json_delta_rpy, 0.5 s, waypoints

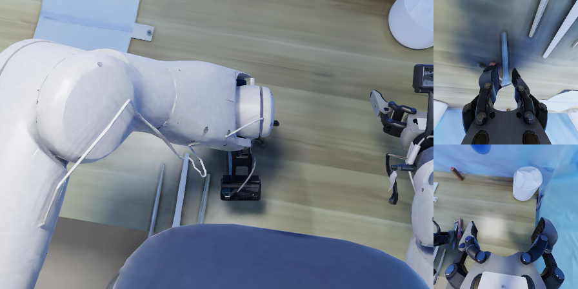R 455 -239 205, 80 14 -58, 16 -99 -2, 121. L 360 31 34, 0 0 -100, -18 98 0, 22. Camera 188 26 1030, 16 3 -99, 18 -98 0

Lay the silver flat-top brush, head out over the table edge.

{"left": {"position": {"x": -1.6, "y": -0.5, "z": -20.8}, "rotation": {"roll": 0.0, "pitch": 0.2, "yaw": 0.3}, "grip": 0.15}}
